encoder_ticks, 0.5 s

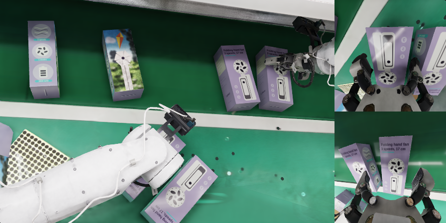R joints -15 -52 12 -47 0 10 54, 603 -336 78, 36 14 -92, -5 -98 -17, 119. L joints 53 -59 -24 -110 51 21 -72, 322 50 47, 24 -22 -95, -69 -72 0, 106. Camera 135 211 849, 35 -22 -91, -1 -97 23
1880,1456,2182,1510,2047,2160,2657,119,2648,1374,1773,801,2633,2285,1225,106

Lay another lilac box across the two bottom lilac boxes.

1859,1369,2175,1673,2043,2083,2622,120,2626,1380,1797,802,2616,2301,1237,106
